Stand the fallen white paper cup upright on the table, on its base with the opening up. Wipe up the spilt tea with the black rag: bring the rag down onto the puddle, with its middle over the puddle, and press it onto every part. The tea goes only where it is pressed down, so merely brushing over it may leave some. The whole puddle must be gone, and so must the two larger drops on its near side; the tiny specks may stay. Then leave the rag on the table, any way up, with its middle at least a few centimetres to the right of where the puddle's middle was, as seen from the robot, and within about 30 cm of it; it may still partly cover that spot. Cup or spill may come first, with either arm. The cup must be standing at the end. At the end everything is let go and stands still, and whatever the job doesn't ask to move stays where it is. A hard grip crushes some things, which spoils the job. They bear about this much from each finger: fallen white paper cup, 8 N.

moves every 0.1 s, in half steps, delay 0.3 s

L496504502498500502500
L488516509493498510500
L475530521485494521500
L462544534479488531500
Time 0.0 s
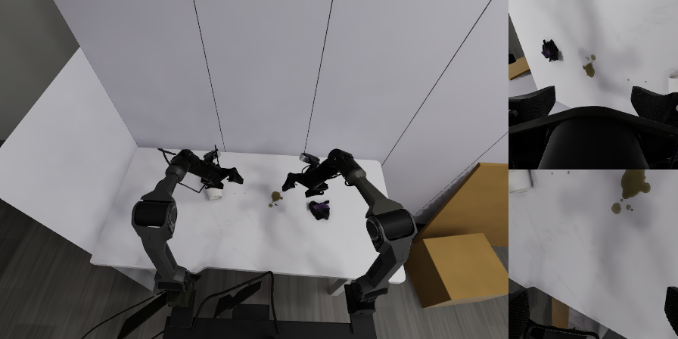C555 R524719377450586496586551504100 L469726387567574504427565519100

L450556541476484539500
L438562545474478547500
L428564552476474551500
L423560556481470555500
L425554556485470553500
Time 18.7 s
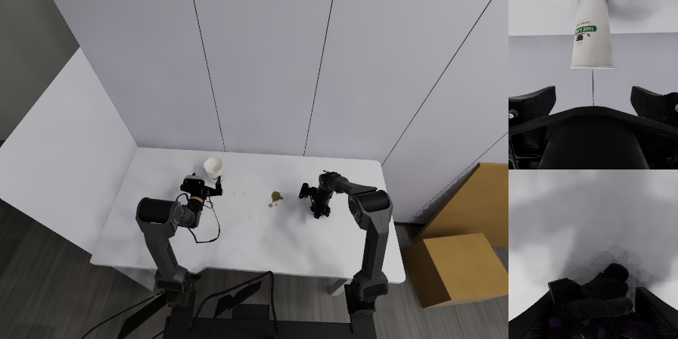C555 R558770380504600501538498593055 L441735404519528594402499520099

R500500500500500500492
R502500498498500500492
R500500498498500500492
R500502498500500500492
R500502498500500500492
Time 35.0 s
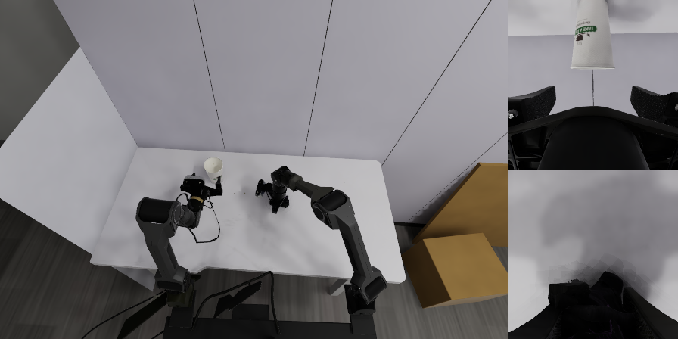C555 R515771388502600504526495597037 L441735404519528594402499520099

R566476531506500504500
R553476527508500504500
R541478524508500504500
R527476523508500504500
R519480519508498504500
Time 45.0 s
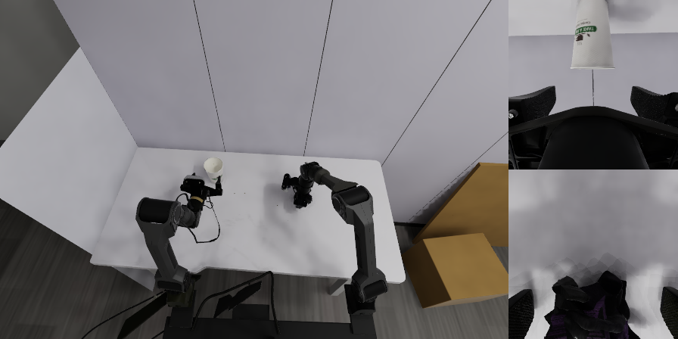C555 R540771395500600507527493596096 L441735404519528594402499520099

hold
R496500498
R496500498
hold
R498474498502500500500
R500450498
R502414494504500502500
R500376496510500504500
R502352492512500503500
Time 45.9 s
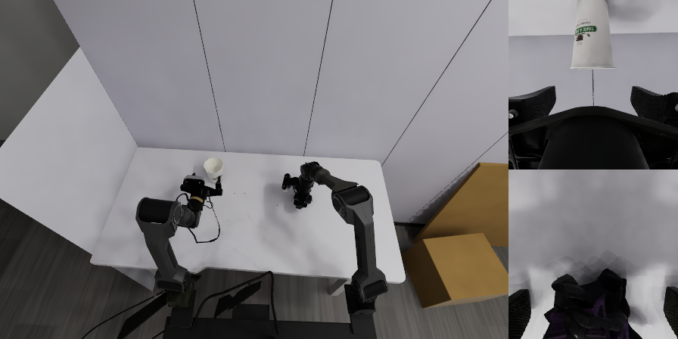C555 R541771394500600505527495596099 L441735404519528594402499520099

R505346482510500504500
R501386488508500504500
R496424500510500504500
R491450512512500505500
R489456519514500505500
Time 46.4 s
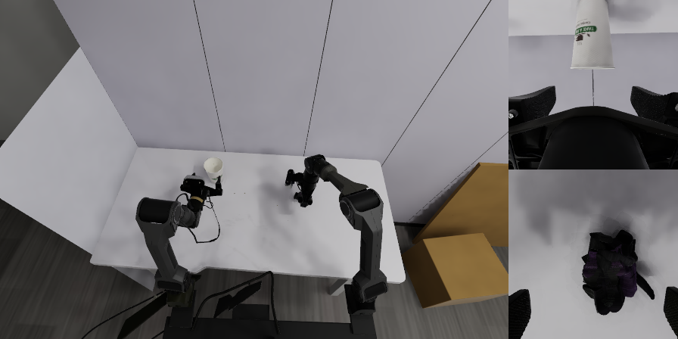C555 R543756389502600502527498596099 L441735404519528594402499520099

R489456521514500505500
R489456521514500505500
R489462519512500505500
R493474512510500504500
R496488506
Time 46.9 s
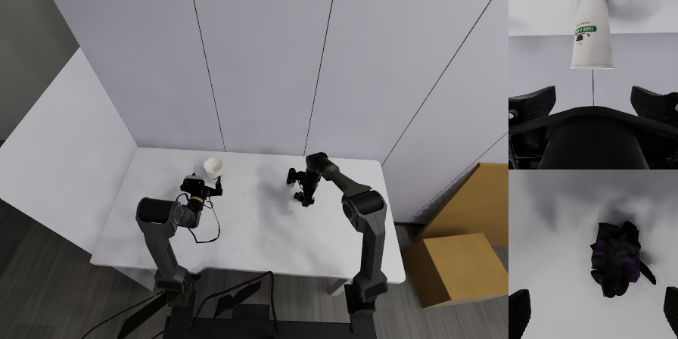C555 R544750387502600501527498596099 L441735404519528594402499520099

R498496504
hold
hold
hold
hold
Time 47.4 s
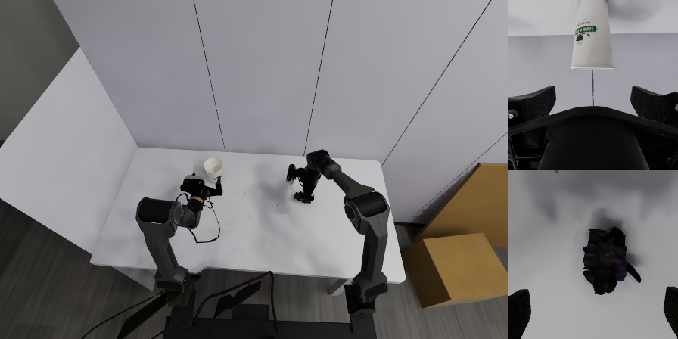C555 R543746389500600506527494596099 L441735404519528594402499520099

hold
hold
hold
hold
hold
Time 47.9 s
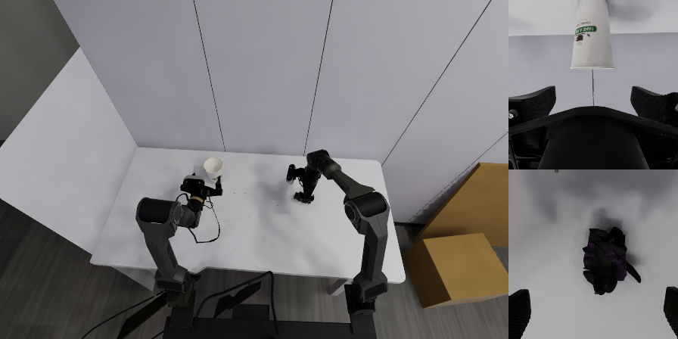C555 R543746389500600506527494596099 L441735404519528594402499520099

hold
hold
hold
hold
hold
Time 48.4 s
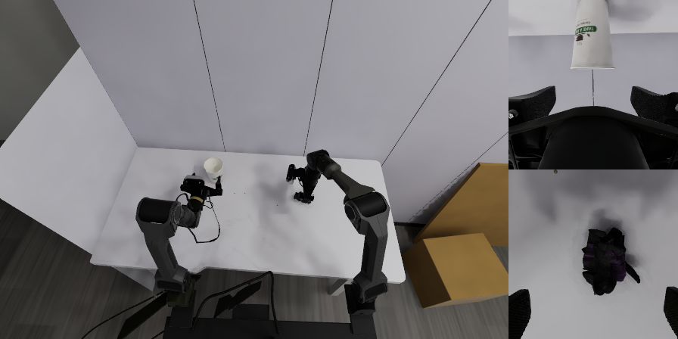C555 R543746389500600506527494596099 L441735404519528594402499520099

done
